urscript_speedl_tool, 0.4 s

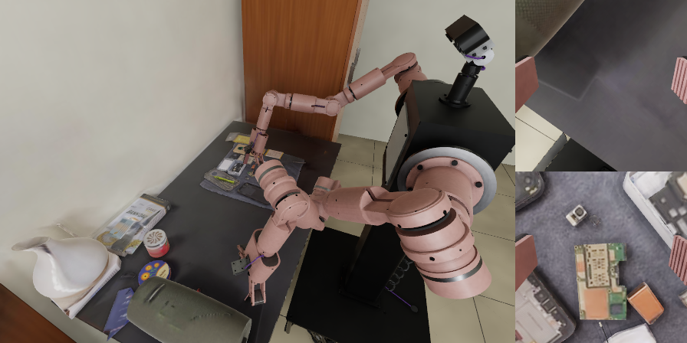R -38 722 916, -27 95 -17, -52 0 85, 81. L -36 629 325, -29 95 9, -28 -17 95, 81. Camera 759, 0 63 78, 100 0 0

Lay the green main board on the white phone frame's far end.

speedl(in_tool([-0.002, -0.004, 0.013, 0.03, -0.01, -0.07]), a=5) # right
rq_move(0) # right
speedl(in_tool([0.000, 0.000, 0.000, 0.00, 0.00, 0.00]), a=5) # left
rq_move(1) # left
